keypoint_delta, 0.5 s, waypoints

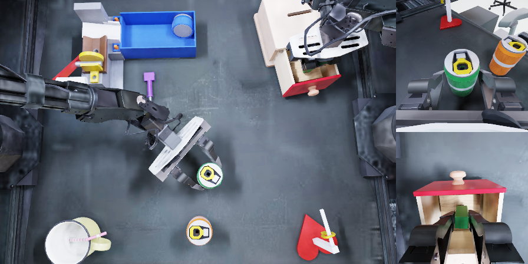R 252 658 273, -1 100 0, -99 -1 -17, 17. L 22 675 25, 63 55 -55, -65 -2 -76, 53. Camera 744, 0 98 18, 100 0 0

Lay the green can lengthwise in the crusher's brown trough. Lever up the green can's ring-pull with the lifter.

R508435481468498523503497523 L597416505433494483394502399
